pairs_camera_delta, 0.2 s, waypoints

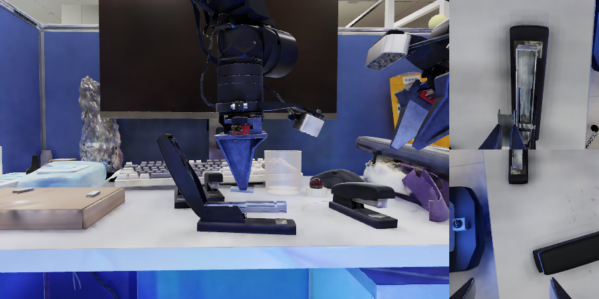R 223 -10 356, -57 82 8, 11 -1 99, 55. L 22 41 389, 4 99 11, -11 11 -99, 9. Camera 117, 0 -100 -4

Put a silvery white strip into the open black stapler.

R: position x=+0 y=+0 z=+0 rotation rx=+0.0 ry=+0.1 rz=-0.1 grip=+1 | L: position x=+3 y=+8 z=-6 rotation rx=-0.1 ry=+0.5 rz=-0.3 grip=-9
